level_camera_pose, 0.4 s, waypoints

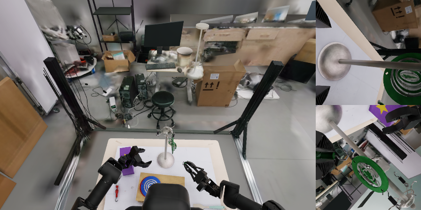R 192 1081 503, -67 3 75, 51 -71 48, 12. L -68 1101 573, 74 49 46, 52 1 -85, 94. Camera 1256, 0 71 71, 100 1 0
R548770376433503575551429548012 L483775393574549546552501415094

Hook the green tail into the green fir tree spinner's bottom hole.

R540767375456506590581460542000
